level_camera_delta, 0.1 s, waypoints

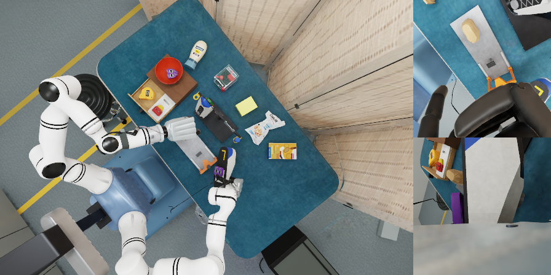R 69 1053 -142, -50 65 57, 68 70 -19, 61, tips -32 65 139, -36 139 137, -30 80 72, -46 83 66, -64 89 60. L -93 915 58, 2 97 -23, 99 2 17, 91, tips 36 49 139, 37 155 135, 32 81 71, 49 85 65, 65 90 57. Camera 1235, -1 100 4, 100 1 0

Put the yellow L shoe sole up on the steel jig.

R478463535512495519455t500500500i500500500m500500500 L521503470515513487504t500501500i500499500m500500500r500500500
